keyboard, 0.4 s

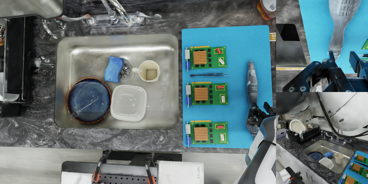R 315 780 11, -1 82 57, -100 -1 0, 33. Camera 865, -13 99 8, 99 13 0

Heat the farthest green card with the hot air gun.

> f27 w22 z27
